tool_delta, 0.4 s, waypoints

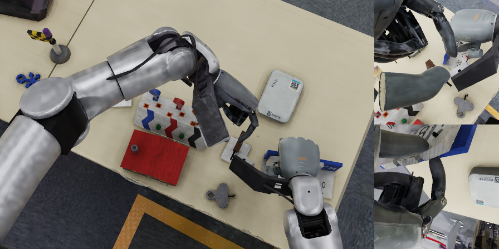R 219 1143 250, 2 100 -2, -21 3 98, 3, tips -22 156 33, -9 158 81, -19 121 31, -40 123 35, -59 115 34. L 90 958 249, -12 72 -68, -99 -16 0, 20, tips 45 -120 84, 40 -148 118, 16 -111 61, -1 -116 67, -23 -112 66. Camera 1228, 0 96 28, 100 0 0

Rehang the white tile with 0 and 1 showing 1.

R501499501500500500509t487498500i500502501r500500500 L500500500500500500504i500500500
